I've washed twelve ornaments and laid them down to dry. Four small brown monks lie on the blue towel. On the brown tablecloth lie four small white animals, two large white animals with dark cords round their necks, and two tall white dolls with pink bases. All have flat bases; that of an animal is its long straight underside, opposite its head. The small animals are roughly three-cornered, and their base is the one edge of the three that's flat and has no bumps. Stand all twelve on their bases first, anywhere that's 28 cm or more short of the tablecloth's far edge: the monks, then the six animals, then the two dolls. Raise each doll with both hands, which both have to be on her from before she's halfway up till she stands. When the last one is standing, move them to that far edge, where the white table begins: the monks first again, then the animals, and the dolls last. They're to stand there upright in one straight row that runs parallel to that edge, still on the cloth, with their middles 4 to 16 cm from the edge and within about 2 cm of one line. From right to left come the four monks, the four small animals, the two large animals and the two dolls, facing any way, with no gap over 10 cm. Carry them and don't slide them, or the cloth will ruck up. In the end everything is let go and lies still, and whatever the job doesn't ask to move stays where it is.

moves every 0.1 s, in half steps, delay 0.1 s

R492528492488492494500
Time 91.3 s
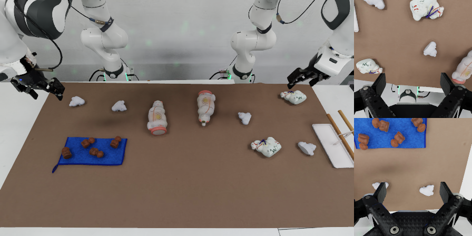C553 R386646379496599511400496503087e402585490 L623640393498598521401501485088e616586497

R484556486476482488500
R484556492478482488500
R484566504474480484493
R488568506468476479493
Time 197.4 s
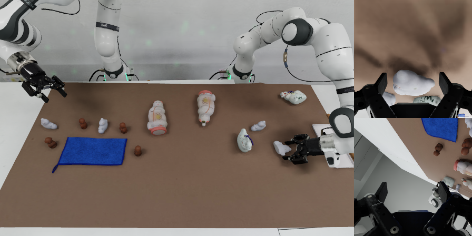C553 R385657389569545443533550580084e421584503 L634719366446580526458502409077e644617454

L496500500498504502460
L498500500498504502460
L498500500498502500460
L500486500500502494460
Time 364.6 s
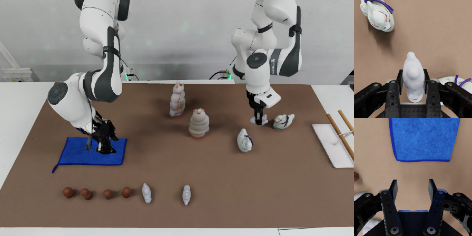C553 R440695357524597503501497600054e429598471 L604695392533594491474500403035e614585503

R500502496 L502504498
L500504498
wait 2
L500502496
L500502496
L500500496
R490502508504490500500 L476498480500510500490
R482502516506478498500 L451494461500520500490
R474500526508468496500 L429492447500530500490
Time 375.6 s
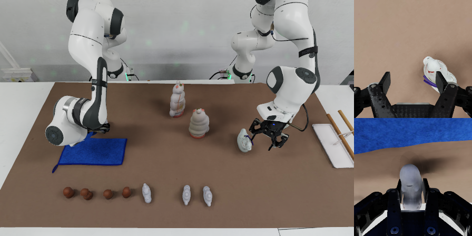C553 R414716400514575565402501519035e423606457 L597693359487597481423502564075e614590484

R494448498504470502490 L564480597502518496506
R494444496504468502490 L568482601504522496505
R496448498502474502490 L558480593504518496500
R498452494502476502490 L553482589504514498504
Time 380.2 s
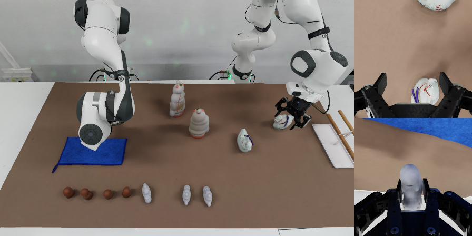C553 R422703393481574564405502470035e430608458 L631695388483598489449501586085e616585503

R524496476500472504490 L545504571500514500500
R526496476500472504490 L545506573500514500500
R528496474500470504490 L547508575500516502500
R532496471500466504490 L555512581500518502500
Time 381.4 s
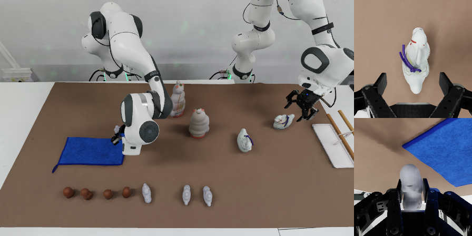C553 R439703379448574543438502422035e442617457 L647699404480598493463499593085e618584509

R561502439496442502490 L498496510
R561502439496442502490 L502500504
R563502439496444502490
R565500441496444500490 L504504496
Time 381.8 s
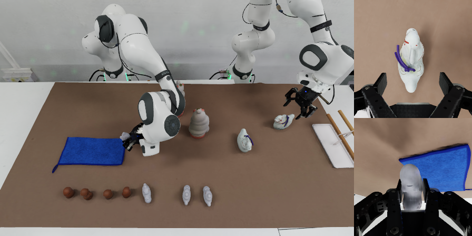C553 R448704371438574526463502407035e446620458 L646698406480598492464500593085e617584512

R565500441496442500490 L502504496
R565500441496442500490 L502504496
R567498443496442502490 L502504496
R567498445496442502490 L504504496
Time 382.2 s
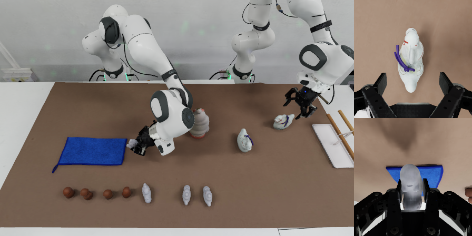C553 R457705362434575507491502400035e450621459 L646698406480598492465500594085e617584512

R567500447496442500490e506490514 L504504496
R567500449496442500490e502486512 L504504496
R567502451498442500490 L504504496
R565502453498442498490 L504504496
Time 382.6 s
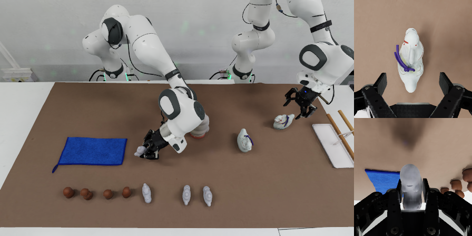C553 R467705353434574487521501402035e452622460 L646698406480598493465500594085e617584512

R563502455500442498490 L504502494
R563500457500442498490 L502500494
R565498461500442498490 L502498494
R567496461500442496490 L502498494
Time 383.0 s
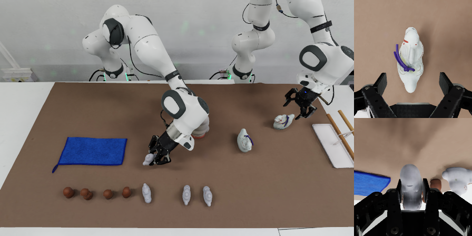C553 R476707344440574468548502412035e452622461 L646699406480598493464500593085e617584511

R567496463500442496490 L500498496
R563496463500442496490
R561494463500442496490
R559494461500442496490
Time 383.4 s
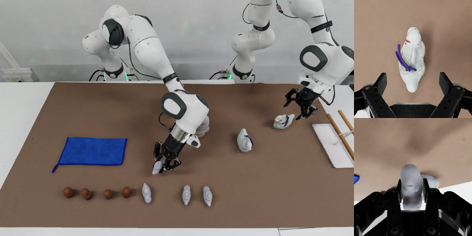C553 R486708336452573453571502430035e452622460 L647698406481598493464500593085e617584511

R557494459500442496490
R547496453500442494490
R539498447500442494490
R527502442500442496490
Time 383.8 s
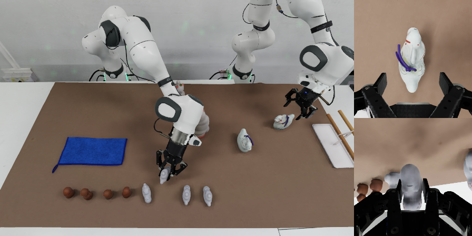C553 R492709326468574441589502454035e449622457 L646698406481598493464500593085e617584511

R521508438500442496490
R521516446500442496490
R523518452498444496490
R526510472498458494490
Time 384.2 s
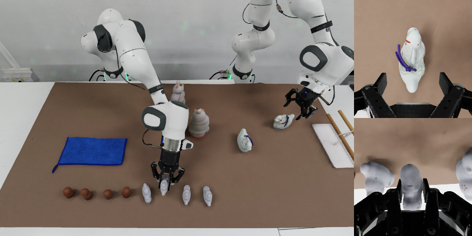C553 R492711316486575435598502481035e443624452 L646698406481598493464500593085e617584511

R528508478498468494490
R532504483498476494490
R536496489496482494490
R534500493496488494490
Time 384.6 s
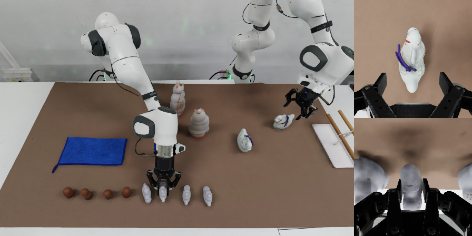C553 R492715312496576435600503496035e439627448 L646698406481598493464500593085e617584511

R534504497496492494490
R532504501496494494490
R532504501496494494490
R530504501496494494490
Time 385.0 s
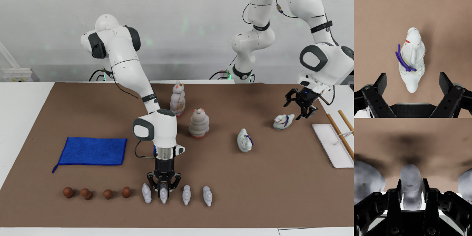C553 R492717311497576435600503498035e438628446 L646698406481598493464500593085e617584511

R528498500496494494490
R528500500496496494490
R526504500496496494490
R526504500496496494490
R526504502496496494490
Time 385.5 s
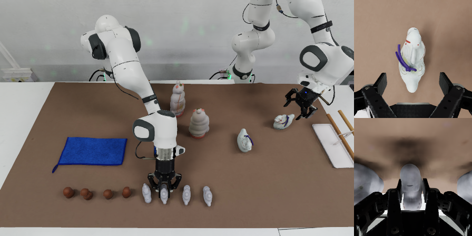C553 R493718311497576435600502499035e439629446 L646698406481598493464500593085e617584511

R526504502496496494490
R526504502496496494490
R524504502496496494490
R524504502496496494490
R520504504498498496490
R516504504
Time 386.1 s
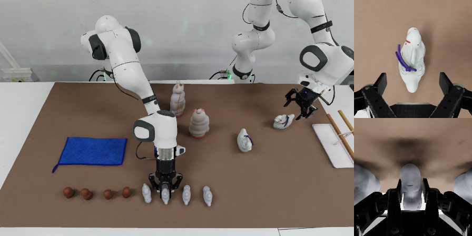C553 R494718311500575434600501501035e439630446 L646698406481598493464500593085e617584511

R512504504
R510504504
R510504506500500498519 L494528498
R510504506500500498519 L488556494
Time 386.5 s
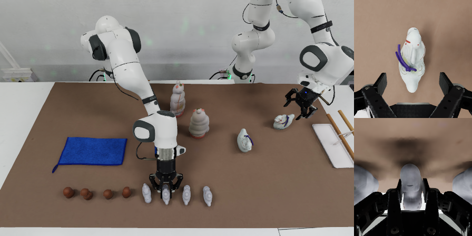C553 R495718310500575433600501501035e439630446 L647699405481598493464500593085e617584510

R510502506500500498519 L484574492
R506498504500500498513 L480580492
R502472512 L480568490
R496450520 L482554490
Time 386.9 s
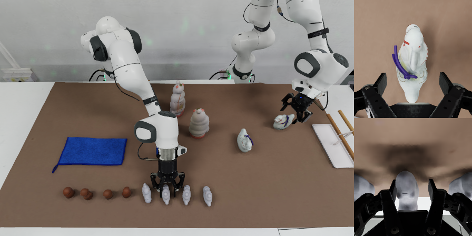C553 R497720312501575434600500501054e439631446 L646708405483598493464500593085e618584506

R493426538 L484538492
R487406556 L486528494498500506500
R481412560 L488518496496500506500
R467412573504508498500 L490510496496502506500
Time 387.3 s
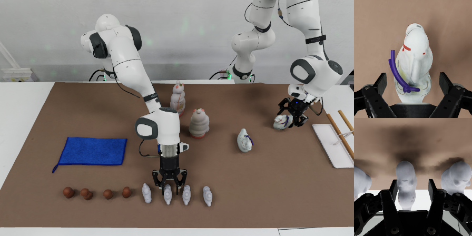C553 R499714313503574432600498502054e439627448 L645714404483598494463499593085e619585502

R453414581506512494500 L490504498496502506500
R445412587508516492500 L490502498496502506500
R447430575508514494500 L490500498496502506500
R437436579510520488500 L490502498496502506500
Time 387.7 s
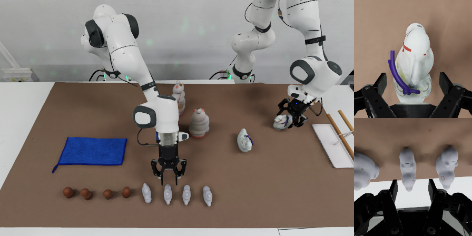C553 R498704320503574433600494498054e437617453 L644715404483598494463499593085e620585501

R427442585514526480500 L494502498
R433452575514524482500
R425452577516528476500 L500500500500502500460
R419454579516532472500 L500500500500502500460
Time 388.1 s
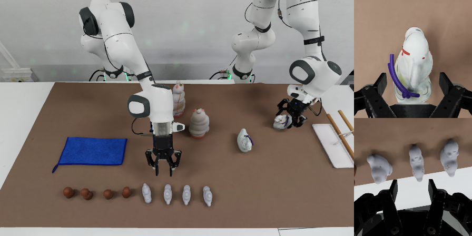C553 R492697326503576435598486488054e433608460 L643715404481598493464500593085e620585501

R415456583519538468500 L502500500500500500460
R413456587519540464500 L502500500500500500460
R414456589521540464500 L502476500500496500460
R414456591521540464500 L502450500500492500460
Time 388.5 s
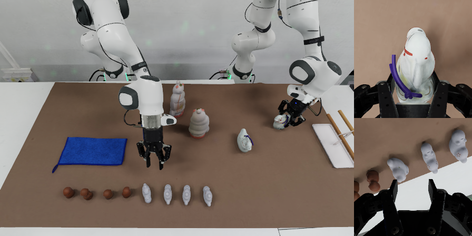C553 R482692332503579439591472469054e427601465 L643715404481598492464500593058e620585501

R423460585519536468500 L498422498500484500460
R429464581516534472500 L492394494502476500490
R437468579516530474500 L488380496502472498490
R441472575516528476500 L478382488502472498490
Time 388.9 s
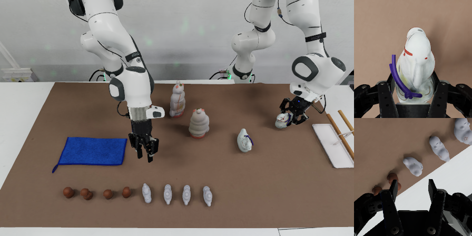C553 R473688339505582443578461451054e422595472 L643708402480597491458500591058e619585505

R441472575516528478500 L468392477502472496490
R441470573516528478500 L461402469504472496490
R453476565512522484500 L470428477504480494490
R455476565512522484500 L465450469506480494490
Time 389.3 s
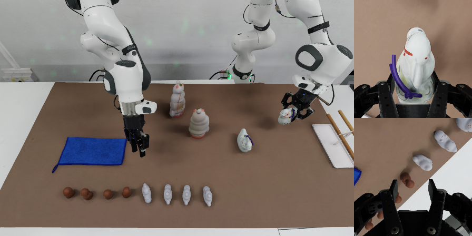C553 R467685343506585447566457439054e418591477 L638694398480597487447501585058e616584511

R453476565514522482500 L459466459506478494490
R449476567516526480500 L447472447506474494490
R455476561512520484500 L459478451506480494490
R453474563512520484500 L459486443506478494490
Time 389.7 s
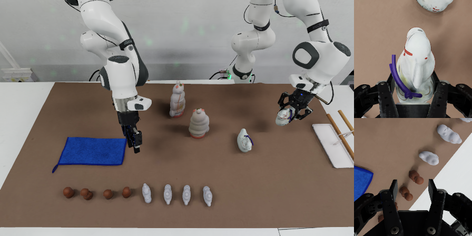C553 R462683347507586450556455430054e416589481 L630689392481597486440500580058e615584511

R453476567514522482500 L459492435504476494490
R449474569514526480500 L453496425504474494490
R455476563512522484500 L461496435504478494490
R455476565512522484500 L459496433504478494490
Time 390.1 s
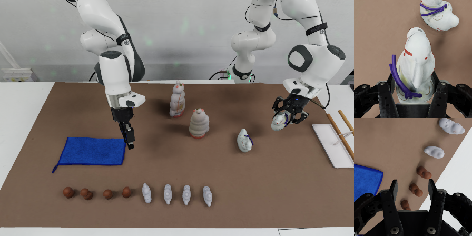C553 R457681350508588453544454423054e414587485 L622688384482597485432499574058e615584506

R453476567514524482500 L457496429502476494490
R449476569514526480500 L449494421502474494490
R455478563512520484500 L459494433502478494490
R455478565512520484500 L455494431502478496490
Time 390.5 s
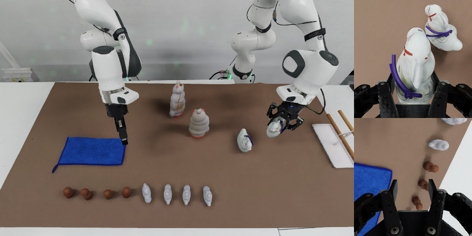C553 R452678354509589456532455416054e411586489 L614688376484597484426499567058e615585499

R455478567512524482500 L455494427502476496490
R451476569514526480500 L449492421502474494490
R457480565512520484500 L457494431502478494490
R457478565512520484500 L453494429502478496490
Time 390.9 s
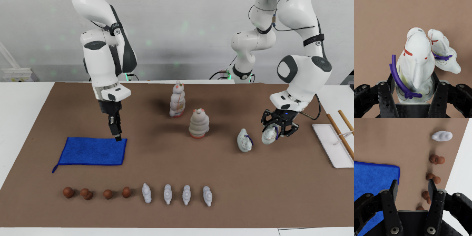C553 R447676358509591458519457411054e409584493 L606688367486598483420499559058e614587492

R459478567512524482500 L453494425502476496490
R457478569514526480500 L447494419500474496490
R463480565512520482500 L457492431500478496490
R461480565512522482500 L453494429500478496490
